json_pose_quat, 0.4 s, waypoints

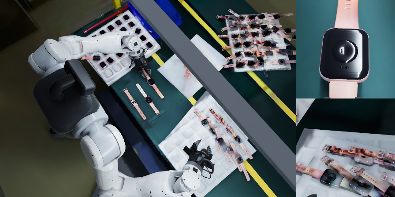R 357 -403 218, 76 31 -57, 37 -93 -1, 41. L 380 110 39, 1 -56 -83, -100 -3 1, 17. Camera 90 -350 1278, 16 26 -95, 83 -56 -1
{"right": {"position": [0.357, -0.403, 0.218], "rotation": [0.091, -0.871, -0.167, -0.452], "gripper": 0.041}, "left": {"position": [0.380, 0.110, 0.039], "rotation": [0.206, 0.686, -0.667, 0.207], "gripper": 0.017}}

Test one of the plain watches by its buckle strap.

{"right": {"rotation": [0.090, -0.871, -0.167, -0.452], "gripper": 0.040}, "left": {"position": [0.384, 0.110, 0.081], "rotation": [0.204, 0.684, -0.668, 0.212], "gripper": 0.000}}
